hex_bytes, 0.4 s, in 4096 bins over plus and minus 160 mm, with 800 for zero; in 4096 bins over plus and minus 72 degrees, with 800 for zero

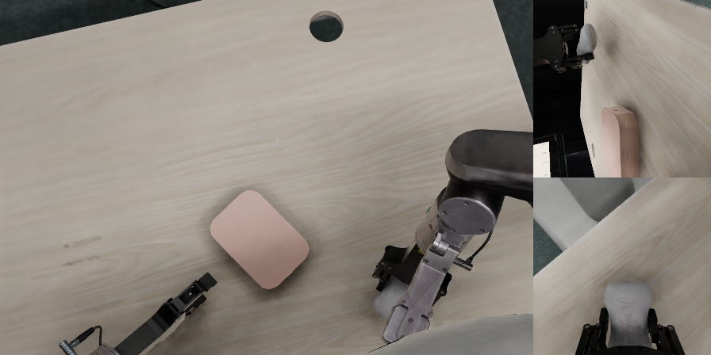R 175 1041 88, -17 93 -34, -90 -1 44, 43. L -88 1039 83, 67 39 63, -28 92 -26, 54. Camera 1092, 0 98 22, 100 0 0

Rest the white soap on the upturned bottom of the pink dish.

8357FF773800800800A378038067FB80080080035F
